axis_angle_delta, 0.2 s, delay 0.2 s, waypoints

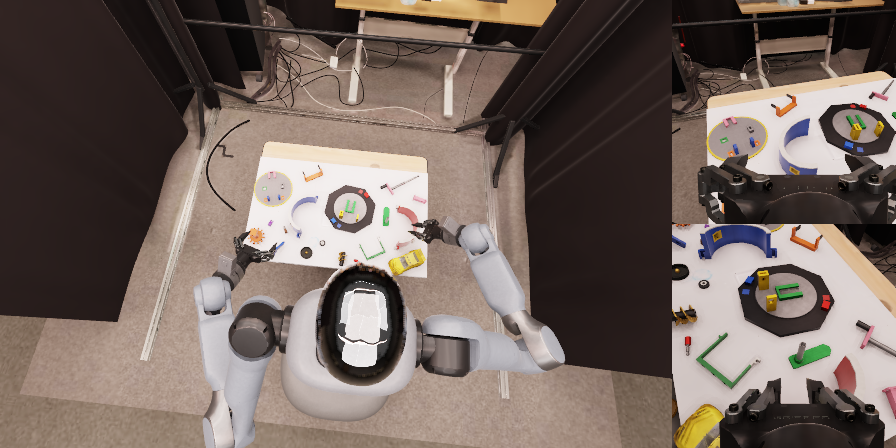R 425 -229 150, 30 54 -79, 91 -40 7, 27. L 298 313 271, 77 -25 -59, -29 -96 2, 103. Camera -1 42 1400, 31 2 -95, 10 -99 1

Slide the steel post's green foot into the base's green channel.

right position: 3.7 2.6 -3.2; rotation: -0.25 0.21 0.95 12.9; gripper: 2.6
